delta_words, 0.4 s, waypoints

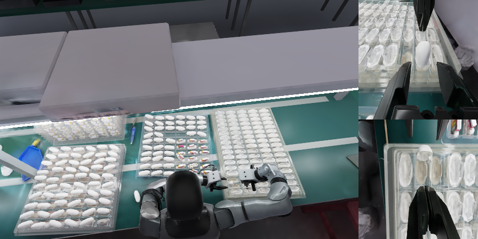R 293 947 277, -43 90 -2, -3 0 100, 0. L 207 963 274, 95 32 -3, -2 -4 -100, 35. Camera 1079, -2 82 57, 100 3 0

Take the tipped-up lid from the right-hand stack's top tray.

R right 0 tipaway 0 L right 28 down 10 tipaway 2 tipright 2 open 1
